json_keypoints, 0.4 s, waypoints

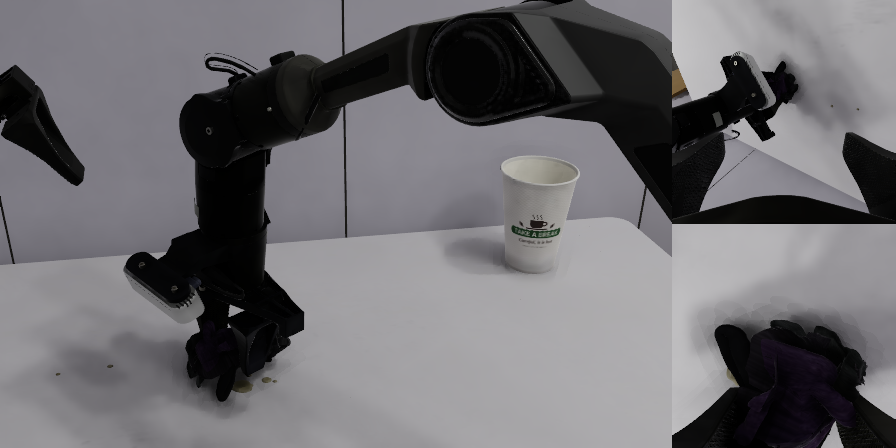R 387 -2 27, 9 4 -100, 85 52 10, 50. L 360 156 196, 12 -61 -78, 14 79 -60, 100. Camera -265 51 457, 88 -20 -43, -22 -97 0
{"right": {"points": [377.1, -6.8, 146.7, 357.9, -19.5, 23.9, 417.1, 16.4, 30.6]}, "left": {"points": [345.5, 229.7, 289.7, 368.5, 203.4, 160.2, 351.4, 108.8, 231.8]}}

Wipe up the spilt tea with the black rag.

{"right": {"points": [348.8, -33.3, 145.9, 329.2, -45.5, 23.9, 383.8, -12.8, 28.5]}, "left": {"points": [345.5, 229.6, 289.9, 368.5, 203.2, 160.4, 351.4, 108.7, 232.1]}}
